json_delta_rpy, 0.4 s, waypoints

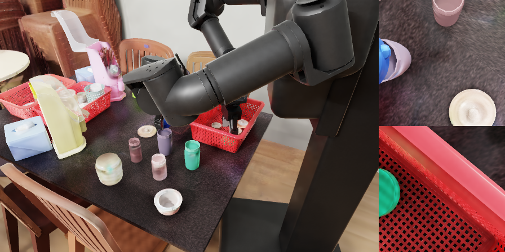R 135 -131 58, 0 0 -100, 34 -94 0, 77. L 377 -38 147, 8 -7 -99, -23 -97 5, 60. Camera 169 759 700, 12 -81 -57, -99 -14 0

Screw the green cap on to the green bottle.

{"right": {"position": {"x": 0.0, "y": -0.2, "z": -0.1}}, "left": {"position": {"x": -0.4, "y": 0.2, "z": -9.2}, "rotation": {"roll": 4.3, "pitch": 4.5, "yaw": 3.7}, "grip": 0.45}}
